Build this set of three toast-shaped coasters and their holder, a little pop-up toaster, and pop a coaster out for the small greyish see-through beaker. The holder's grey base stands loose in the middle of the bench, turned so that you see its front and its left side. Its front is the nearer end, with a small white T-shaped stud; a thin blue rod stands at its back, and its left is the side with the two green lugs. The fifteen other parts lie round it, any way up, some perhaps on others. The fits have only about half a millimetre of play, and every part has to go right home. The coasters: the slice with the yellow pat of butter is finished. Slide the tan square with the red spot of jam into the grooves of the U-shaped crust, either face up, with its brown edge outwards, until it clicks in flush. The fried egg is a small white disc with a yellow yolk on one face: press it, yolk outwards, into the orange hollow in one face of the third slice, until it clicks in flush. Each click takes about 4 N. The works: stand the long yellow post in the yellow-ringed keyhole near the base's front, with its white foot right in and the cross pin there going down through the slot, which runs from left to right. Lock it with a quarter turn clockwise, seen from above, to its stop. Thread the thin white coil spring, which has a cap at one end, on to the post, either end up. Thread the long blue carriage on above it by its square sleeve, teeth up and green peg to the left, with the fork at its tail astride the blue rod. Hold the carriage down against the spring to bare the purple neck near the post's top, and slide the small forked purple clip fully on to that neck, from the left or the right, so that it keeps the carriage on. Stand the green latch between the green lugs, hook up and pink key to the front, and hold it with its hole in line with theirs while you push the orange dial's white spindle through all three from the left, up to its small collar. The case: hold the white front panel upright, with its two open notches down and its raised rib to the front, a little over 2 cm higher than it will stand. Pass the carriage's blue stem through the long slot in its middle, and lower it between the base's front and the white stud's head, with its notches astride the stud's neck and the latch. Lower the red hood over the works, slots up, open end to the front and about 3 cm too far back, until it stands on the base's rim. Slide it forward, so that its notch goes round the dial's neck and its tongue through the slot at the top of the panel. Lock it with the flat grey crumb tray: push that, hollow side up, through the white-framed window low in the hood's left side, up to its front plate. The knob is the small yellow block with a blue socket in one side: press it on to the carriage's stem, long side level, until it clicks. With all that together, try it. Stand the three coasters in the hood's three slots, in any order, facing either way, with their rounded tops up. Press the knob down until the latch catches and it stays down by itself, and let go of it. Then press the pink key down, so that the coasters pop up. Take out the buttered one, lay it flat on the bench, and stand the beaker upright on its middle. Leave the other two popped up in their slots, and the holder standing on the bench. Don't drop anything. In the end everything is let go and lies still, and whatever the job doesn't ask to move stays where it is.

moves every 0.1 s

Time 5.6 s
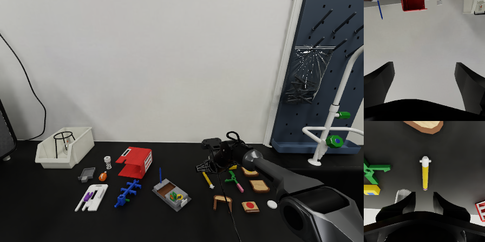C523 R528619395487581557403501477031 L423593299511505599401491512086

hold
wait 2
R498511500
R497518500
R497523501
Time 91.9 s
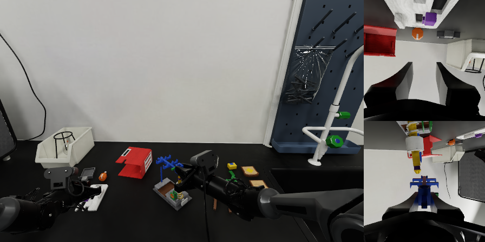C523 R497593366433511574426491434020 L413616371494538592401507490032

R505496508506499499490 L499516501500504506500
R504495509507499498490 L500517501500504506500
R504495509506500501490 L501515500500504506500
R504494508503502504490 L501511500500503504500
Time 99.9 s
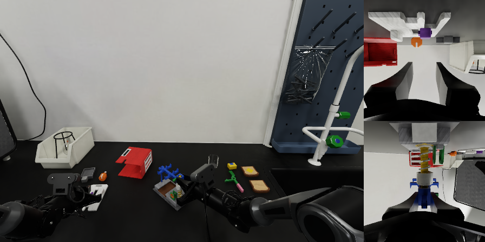C523 R498606368432508573427498432020 L413620371495537593400500494032

R499509498
R499507499
R499505499
R499503499
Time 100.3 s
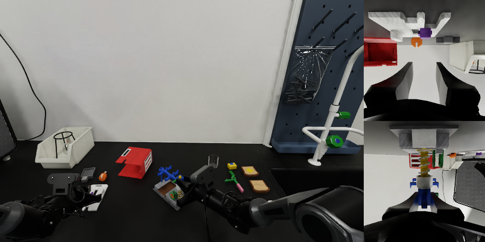C523 R498607368432509573427498432020 L413620371495537593400500494032

R499503499
R499503499
R499503499
R499503499
R499502499
R499502499
R499502499
R499502499
R499502499
R500502499
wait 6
R500503500
R500504500
R500505500
R500507500
R500508500
R500509500
R500510499
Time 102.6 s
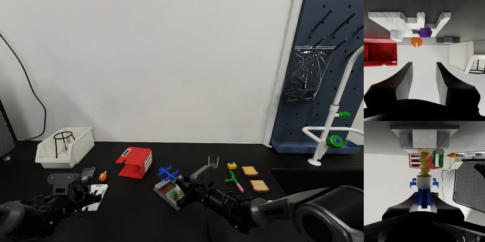C523 R498608368432509572427499431020 L413620371495537593400500494032

R500512499
R500513499
R500514500
R500514499
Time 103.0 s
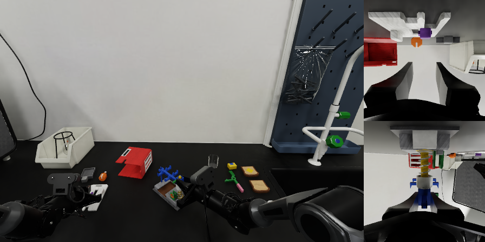C523 R497608367431508572428500431020 L413620371495537593400500494032

R500513499
R500512500
R500513500
R500513500
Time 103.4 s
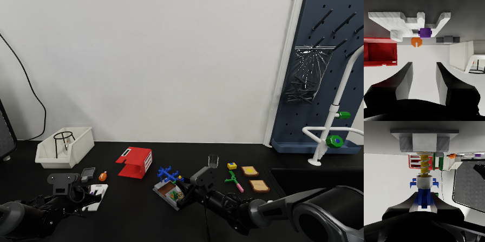C523 R497609367431509572428499431020 L413620371495537593400500494032

R500510500
R501505500
R501503500
R501503500
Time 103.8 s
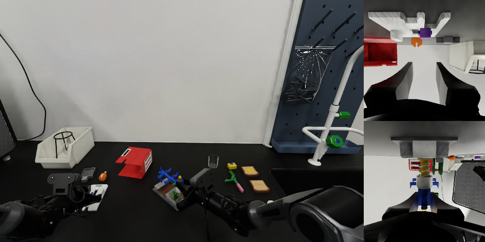C523 R497610368431509572428499431020 L413620371495537593400500494032

R500502499
hold
hold
hold
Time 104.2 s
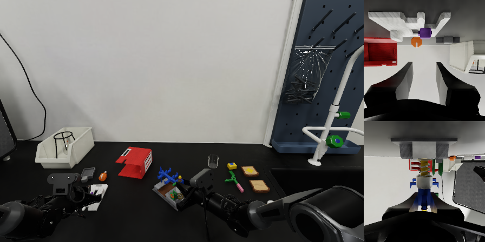C523 R497611367431509572427499431020 L413620371495537593400500494032

L500508500
L500515501
L500517501
L500515500
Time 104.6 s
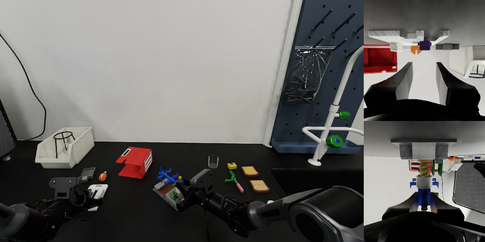C523 R497611367431509572427499431020 L413625371494538592400500494032

L500510500
L500508501
L501507501
L502507501
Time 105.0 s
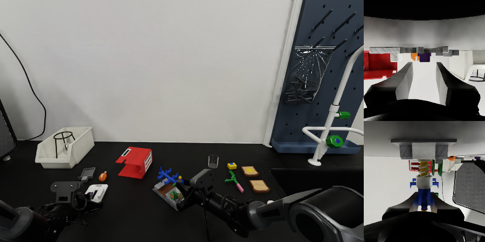C523 R497611367431509572427499431020 L413628371494538592400499494032

L502507501500501499500
L501506500
L501503500
hold
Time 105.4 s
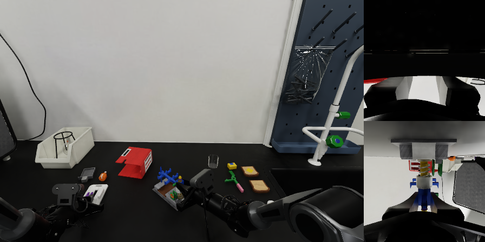C523 R497611367431509572427499431020 L413631371496538592400500495032

L501498501
L501498501
hold
hold
hold
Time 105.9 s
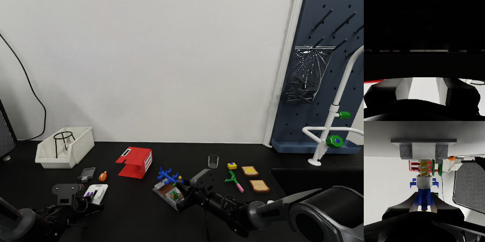C523 R497611367431509572427499431020 L413631371496538592400500495032

hold
hold
L500499500501500500468
L500499500501500500468
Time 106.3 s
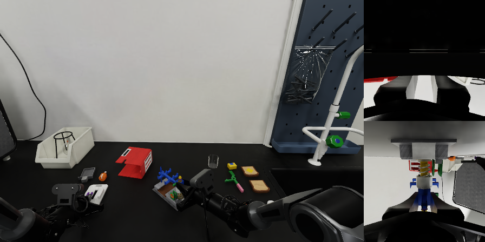C523 R497611367431509572427499431020 L413630371495537593400500495016

L500499500500500500483
L500501499500500500488
L500501499499500500488
L500501500500500500488
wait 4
L499488500
L497476499
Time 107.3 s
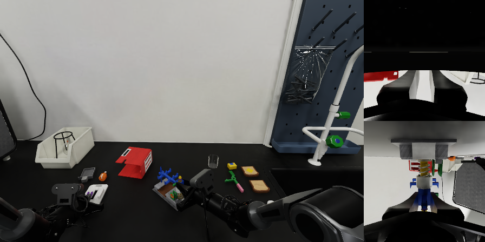C523 R497611367431509572427499431020 L413629371496537593400500495013

L516464497502504500490
L535457495505509500490
L545464493504513499490
L549473493502515497490
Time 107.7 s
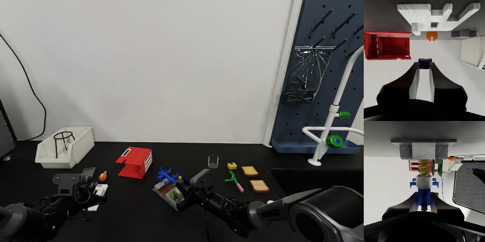C523 R497611367431509572427499431020 L422617370504533594400501504013

L547480493500516497490
L533487494500511498490
L533488494500511498490
L536487494500512498490
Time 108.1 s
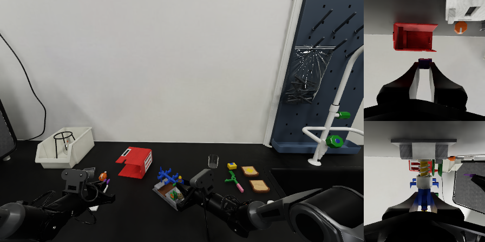C523 R497611367431509572427499431020 L434612368518532593402504517013

L543485493500514498490
L534487495500512499490
L534485497500511500490
L537483497501512500490
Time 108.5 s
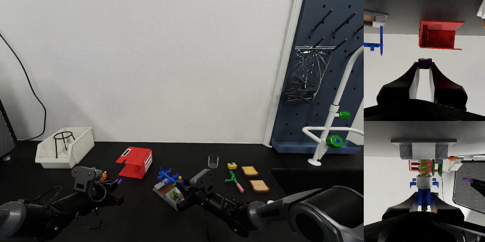C523 R497611367431509572427499431020 L445610366531533589405506531013

L544482496501514500490
L534485498501510500490
L534486498501510500490
L536485497500511501490
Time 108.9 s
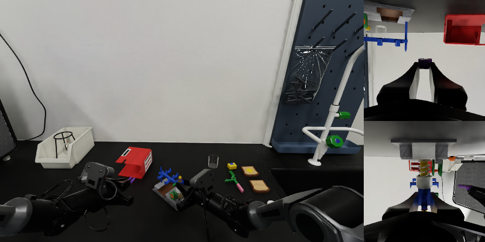C523 R497611367431509572427499431020 L457606364543532584410505544013

L542484496500512501490
L533486497501509501490
L534488497501509502490
L536489497500510502490
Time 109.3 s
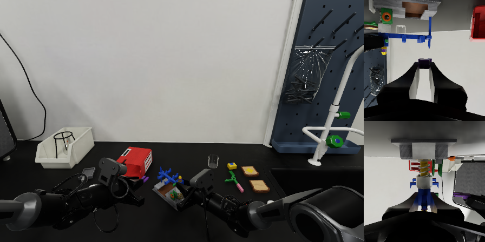C523 R497611367431509572427499431020 L469603362553533578417503556013

L538489497500510503490
L537493497499510504490
L532498498498508504490
L525501499498506504490
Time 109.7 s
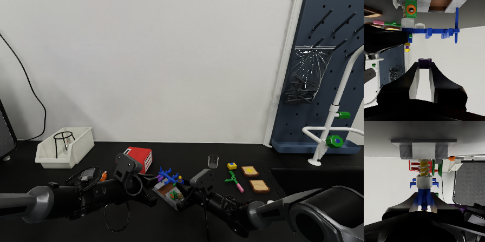C523 R497611367431509572427499431020 L480601360562534571424501565013

L519505500498504503490
L514507501498502502490
L511507502497500502490
L509505503
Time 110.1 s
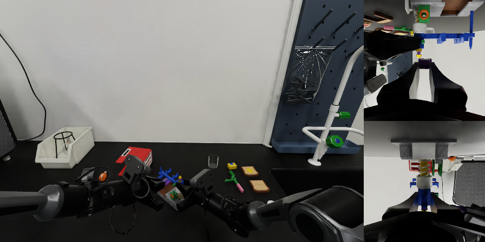C523 R497611367431509572427499431020 L486603359565537566429500570013

L507503503498499501490
L506504503
L506504504499499501490
L507503504499499501490
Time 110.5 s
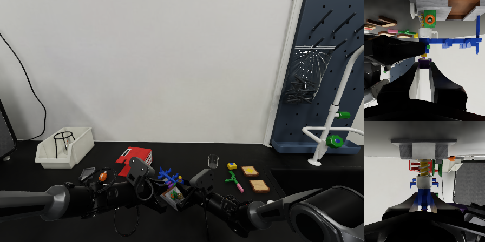C523 R497611367431509572427499431020 L489606358566539564430501572013

L504500504
L502498504
L500498504
L500497505
L499498505
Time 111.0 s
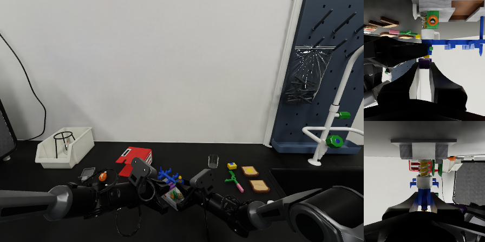C523 R497611367431509572427499431020 L490606358566539564431500572013

L499497505
L499498504
L499499502
hold
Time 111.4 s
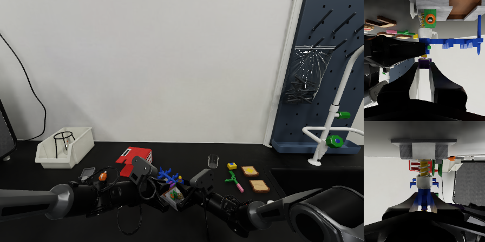C523 R497611367431509572427499431020 L490606359565540565429500571013

hold
hold
hold
L502499502
L505499504
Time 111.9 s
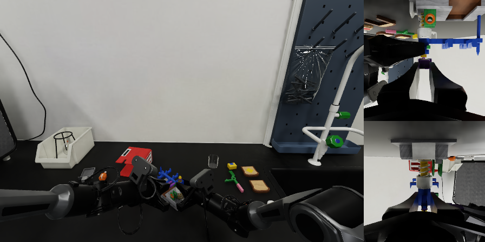C523 R497611367431509572427499431020 L490606360565540565429501570013

L505500503
L505501503
L506501504
L505500504
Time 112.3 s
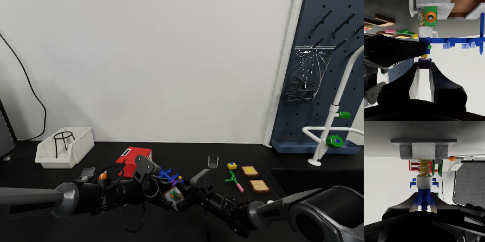C523 R497611367431509572427499431020 L492606361565540565429500570013

L503500502
hold
hold
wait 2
L502500502
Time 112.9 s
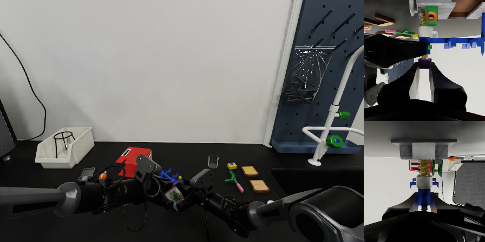C523 R497611367431509572427499431020 L493606361565540565429500570013

L503499504
L503499503
hold
hold
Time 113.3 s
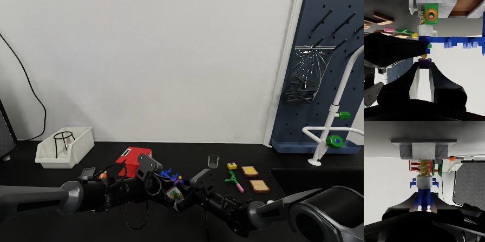C523 R497611367431509572427499431020 L493606362565540565429501570013

hold
hold
L501500500500500501490
L501500501
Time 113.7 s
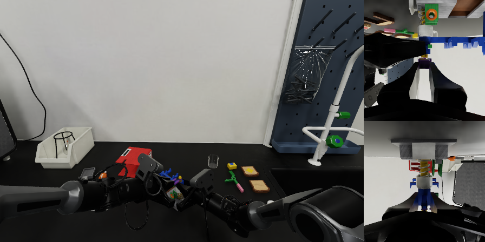C523 R497611367431509572427499431020 L494606362564540565429501570013

L501500502
L501501502
L501501502
L502500502
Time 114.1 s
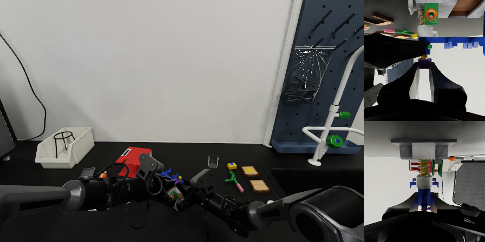C523 R497611367431509572427499431020 L494606363564540565429500570013

L502500502
L502500502
L502500502
L502499502
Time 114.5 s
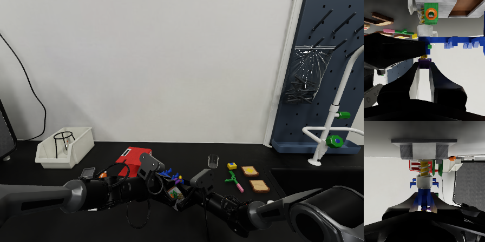C523 R498611367432509572427499431020 L494606363564540565429500570013

L503499502
L503500503
L503499503
L503499503
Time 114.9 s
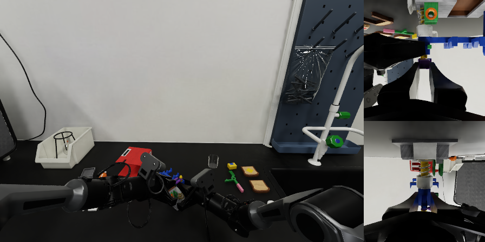C523 R498611368432509573427498432020 L495606364564541565429500570013

L503499503
L503499503
L503499503
R498500499 L502499502
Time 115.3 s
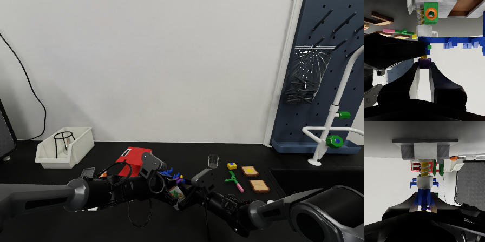C523 R499611368432510573426498432020 L495606364564541565429500570013

R498500499 L502499502
R498500499 L502499502
R498500499 L502499502
R498500499 L501499502
R497500498
R497500498
R497500498 L498499500
R497500498 L495499499
R497500498 L496499499
R497500498 L494500497
R497500498 L494500494
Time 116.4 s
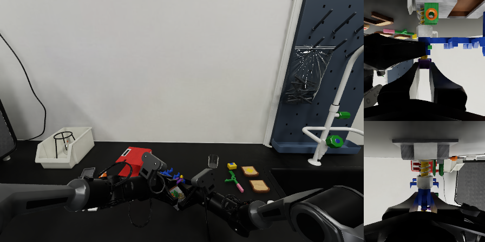C523 R499611368432510573426498432020 L495607364564541565429500570013

R498500499 L492500493
R498499499 L491499492
L492498494
L494498496
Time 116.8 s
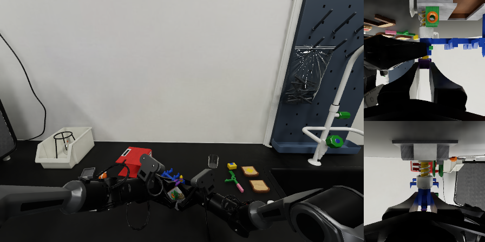C523 R498611368432510573427499432020 L494607362565541564429500571013

L495498497
L495498498
L495498498
L496498498
L497498499
